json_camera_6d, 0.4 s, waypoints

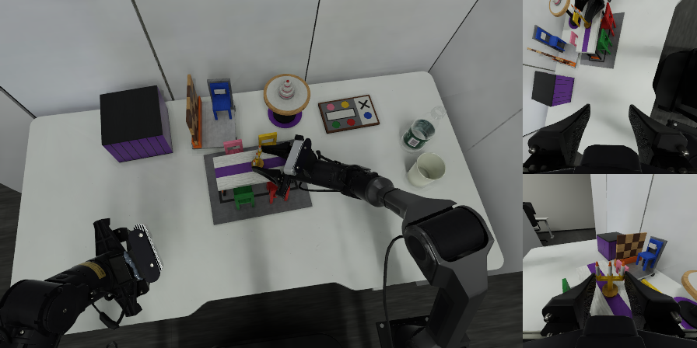R -1 -34 790, -92 -22 32, 33 -89 33, 47. L -217 146 617, 19 -5 98, 34 94 -2, 65. Camera 860, 0 -37 -93
{"right": {"position": [-0.001, -0.034, 0.790], "rotation": [-0.209, -0.404, -0.891, 0.328, -0.887, 0.325], "gripper": 0.047}, "left": {"position": [-0.217, 0.146, 0.617], "rotation": [0.921, -0.339, -0.194, 0.341, 0.940, -0.021], "gripper": 0.065}}

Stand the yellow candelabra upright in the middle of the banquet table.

{"right": {"position": [-0.004, -0.031, 0.789], "rotation": [-0.197, -0.411, -0.890, 0.316, -0.886, 0.339], "gripper": 0.041}, "left": {"position": [-0.217, 0.146, 0.617], "rotation": [0.920, -0.339, -0.195, 0.342, 0.940, -0.021], "gripper": 0.065}}
